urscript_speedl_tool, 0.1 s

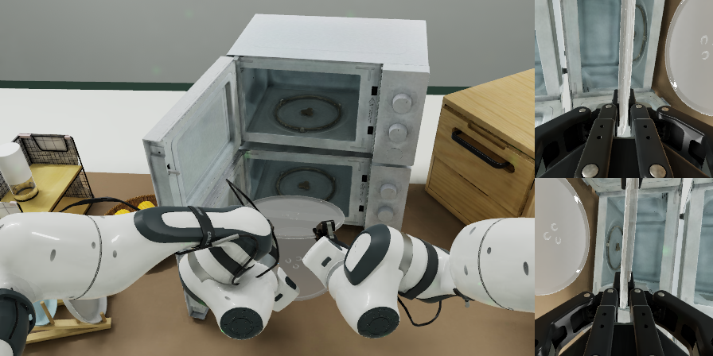R 83 772 783, -19 32 93, -2 -95 32, 10. L -30 770 790, 12 32 94, 0 95 -32, 10. Camera 967, -3 61 79, 100 4 0

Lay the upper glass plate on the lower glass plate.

speedl(in_tool([-0.007, -0.134, 0.046, 0.06, -0.03, 0.03]), a=5) # right
rq_move(255) # right
speedl(in_tool([-0.011, 0.134, 0.048, -0.03, 0.00, 0.00]), a=5) # left
rq_move(254) # left
